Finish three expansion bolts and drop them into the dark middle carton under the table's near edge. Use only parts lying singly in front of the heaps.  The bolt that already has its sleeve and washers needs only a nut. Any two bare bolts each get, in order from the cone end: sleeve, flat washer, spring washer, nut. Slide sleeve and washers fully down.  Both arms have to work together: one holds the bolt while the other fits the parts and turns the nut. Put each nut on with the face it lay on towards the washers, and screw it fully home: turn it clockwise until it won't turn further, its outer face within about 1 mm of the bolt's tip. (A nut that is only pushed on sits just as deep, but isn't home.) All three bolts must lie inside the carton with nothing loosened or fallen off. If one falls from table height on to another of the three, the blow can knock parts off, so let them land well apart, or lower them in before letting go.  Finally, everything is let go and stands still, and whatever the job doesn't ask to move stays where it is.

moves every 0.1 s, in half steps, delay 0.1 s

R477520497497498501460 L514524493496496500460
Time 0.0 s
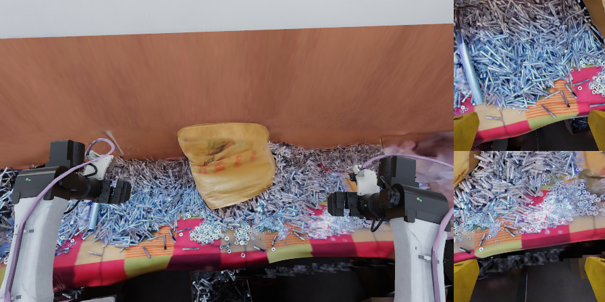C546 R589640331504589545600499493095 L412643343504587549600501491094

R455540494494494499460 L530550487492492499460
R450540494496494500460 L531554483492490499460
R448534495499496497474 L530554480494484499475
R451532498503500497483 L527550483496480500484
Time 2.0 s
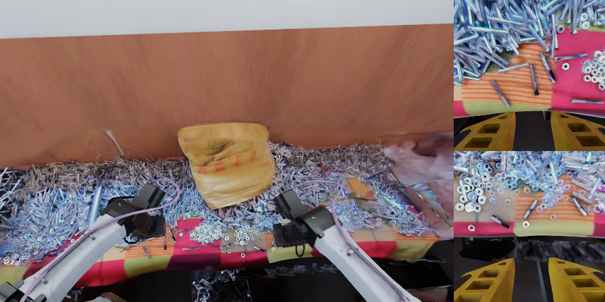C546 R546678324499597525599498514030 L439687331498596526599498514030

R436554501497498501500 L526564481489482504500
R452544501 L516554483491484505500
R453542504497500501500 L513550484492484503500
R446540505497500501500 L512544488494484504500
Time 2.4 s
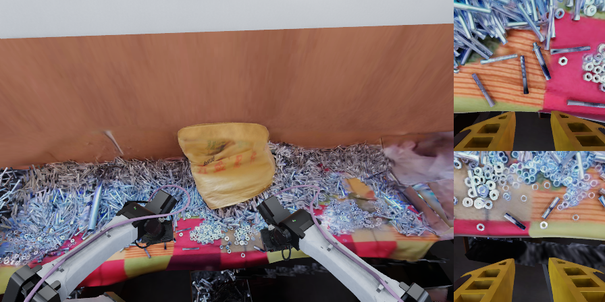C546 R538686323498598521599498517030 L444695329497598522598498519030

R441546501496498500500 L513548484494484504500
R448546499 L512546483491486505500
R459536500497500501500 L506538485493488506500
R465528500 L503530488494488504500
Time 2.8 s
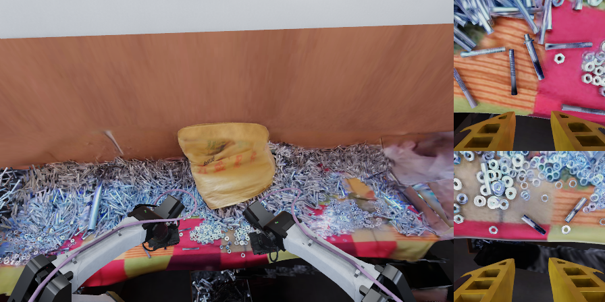C546 R530693323498598518598498520030 L448701328497598519597498524030

R470522500 L499526487494490504500
R474520500499500502500 L496524485493492506500
R480518500 L496522483493494506500
R483518499498500499500 L494522482493496506500
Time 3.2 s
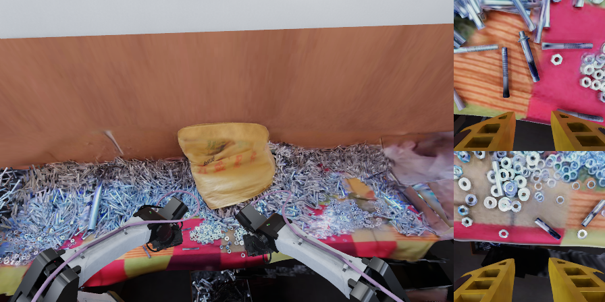C546 R525696323498598518598499520030 L450704328497598519596497527030

R484516497 L493520482493496506500
R483516495496500498500 L493520482492496508500
R484514497 L494520482492496508500
R487510499 L493518482492496508500
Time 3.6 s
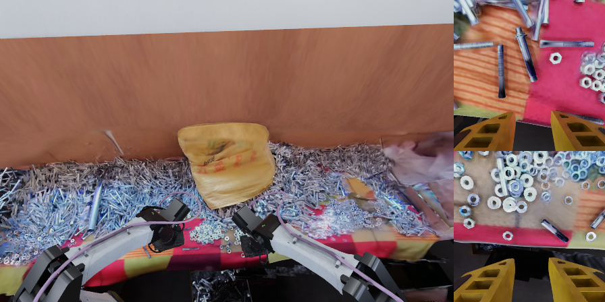C546 R523699323498599517598498521030 L451706327497598518596497528030

R491504501 L487514484493496506500
R493500501 L486510483495498507500
R494498499 L486510483493498506500
R494500499 L486508483493498506500
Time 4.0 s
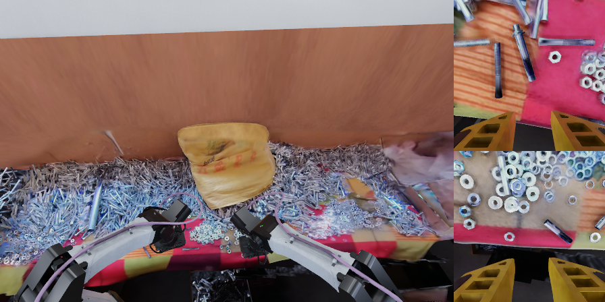C546 R523700322498599517598498521030 L452707327497598518596498529030

R494500499 L487508486495498507500
R496500500 L487506486495498507500
L488504488495498507500
R497496503 L491502492496500505500
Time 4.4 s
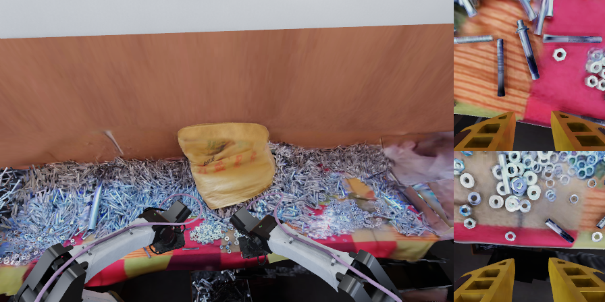C546 R522700322499599516598498520030 L451707326496599517596499530030

R497496503 L493502495
R497496501 L496500498
hold
hold
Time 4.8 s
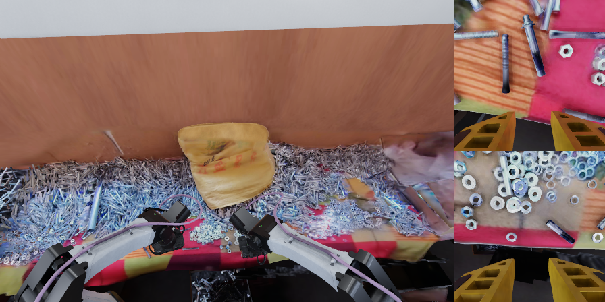C546 R522700322498599517598498520030 L450707325495599515595501530030

hold
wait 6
R479500504495502502492 L502490501
R456500507489506504492 L502480501
R429506509483512508500 L502472505500498500500
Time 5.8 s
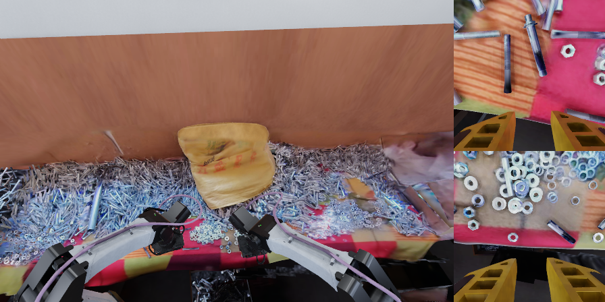C546 R520699323498599516598499520025 L450708325494599514595502530030

R419516502476516509500 L503462512501496498500
R424520496475518509500 L504460515502494496500
R440534494469522511500 L502484527494486493500
R458544491467524510500 L499506537488478493500
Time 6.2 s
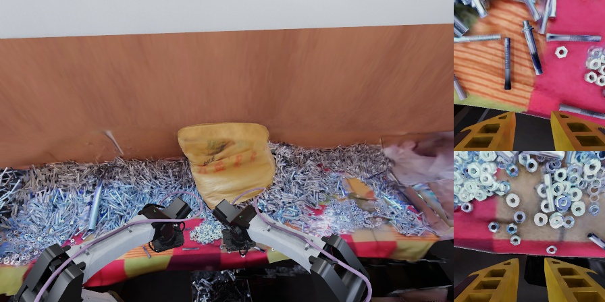C546 R507701326493599509599506514023 L450704326494599514595502530030

R479540489473520508500 L501514533488478493500
R489534489478514506500 L508522523488480488488
R495524491484512506500 L513520516491480485488
R499522497487510505500 L514520519493480486494
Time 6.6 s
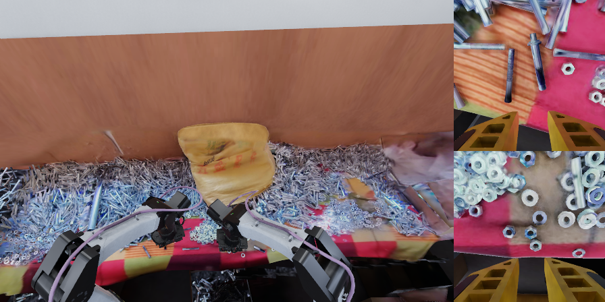C546 R502706325490600499599510505023 L449707329492599507592504539022

R500522500488510503500 L515518522495482487500
R502522501490508502500 L516514520497484486500
R501518503492506503500 L516504520499486487500
R501516503494506504500 L513504516501488487500
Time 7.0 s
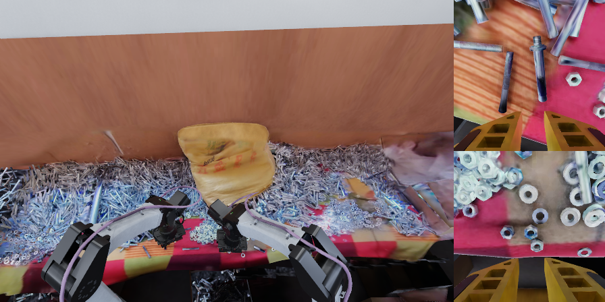C546 R502708325489599495599511501023 L449711330494600502589505545019

R503518503494506504500 L513506514500488489500
R503522503492506503500 L512510512498488488500
R506524501493506501500 L509514508496486489500
R507522499493504501500 L509510508498490490500
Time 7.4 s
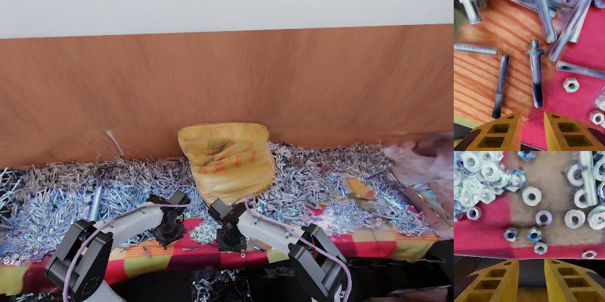C546 R501708325487599494599513500023 L449713331496600501588503548019

R507518499494504499500 L508504506499492491500
R510518498494504499500 L508500506501494492500
R510518498494504499500 L507500505501494494500
R510516498494502499500 L506500502499494493500
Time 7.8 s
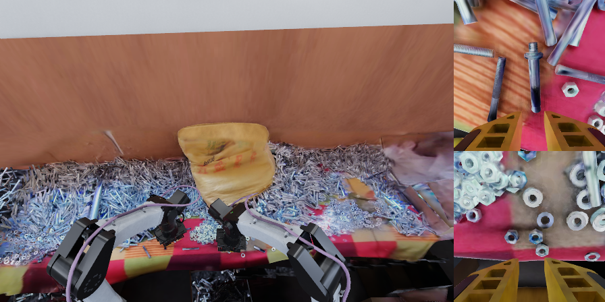C546 R501709325486599493599514499023 L450714332497600500587502550019

R510516498 L506500502499494493500
R509514495 L506500502500496496500
R504508495 L504500502
hold
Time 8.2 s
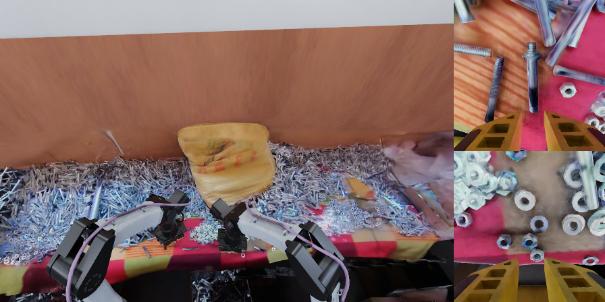C546 R502711325486599491599513497023 L450714332499600500586501552019

hold
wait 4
R502504501 L500508500503500503500
R504508502 L501514498505500504500
R506512502 L499520497506500507500
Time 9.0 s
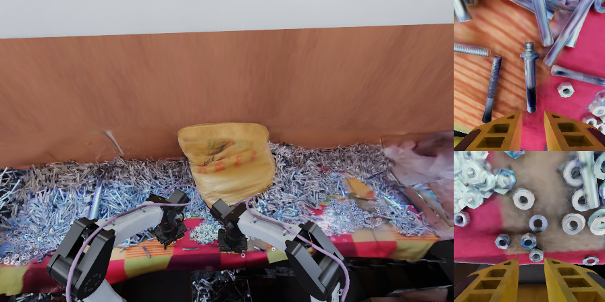C546 R502711325486599491599514497023 L451714332500600500585500552019

R506512502 L497518497505500509500
R504514502 L496512500504500506500
R502516501 L495510502504500506500
R502512501 L494510499502500505500
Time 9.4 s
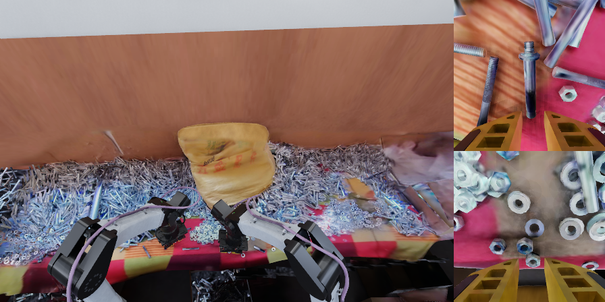C546 R503713325486599491599513497023 L451716332499600502585500553019

R502508501 L494510499502500505500
L494510498
L493512497499500506500
L493512495499500506500
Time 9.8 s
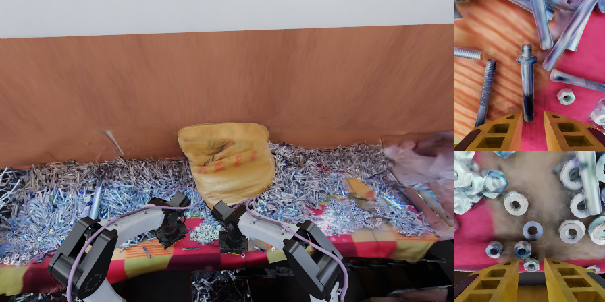C546 R503714325486599490599513497023 L451716333499600503585499553019

L492510494499502506500
L492510492498502506500
L493508491498502506500
L493508491498502506500
